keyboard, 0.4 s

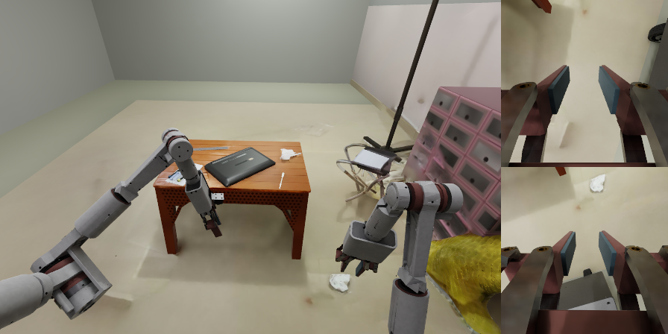R 263 559 369, 7 97 23, 94 1 -33, 29. L -98 553 502, 25 97 4, 16 0 -99, 36. Base. Camera 655, 0 55 83, 100 -1 0

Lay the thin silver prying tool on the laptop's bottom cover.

R> x1 B 19 2 0.2
